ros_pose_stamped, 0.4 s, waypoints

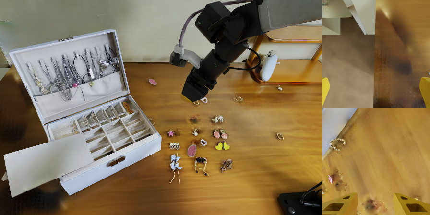R 297 -141 76, 6 48 -87, 90 -41 -16, 36. L 270 445 304, 46 -1 -89, 0 -100 1, 94. Camera -119 -15 453, 69 -10 -71, -9 -99 4
right_pose: {position: {x: 0.2969, y: -0.1408, z: 0.0764}, orientation: {x: -0.825, y: -0.506, z: -0.156, w: 0.196}}
right_gripper: {position: 0.0365}
left_pose: {position: {x: 0.2703, y: 0.4449, z: 0.3039}, orientation: {x: 0.971, y: 0.002, z: 0.237, w: 0.006}}
left_gripper: {position: 0.0940}

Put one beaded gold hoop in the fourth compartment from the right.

right_pose: {position: {x: 0.3306, y: -0.2491, z: 0.0832}, orientation: {x: -0.910, y: -0.413, z: -0.030, w: 0.027}}
right_gripper: {position: 0.0370}
left_pose: {position: {x: 0.2703, y: 0.4449, z: 0.3042}, orientation: {x: 0.971, y: 0.002, z: 0.238, w: 0.006}}
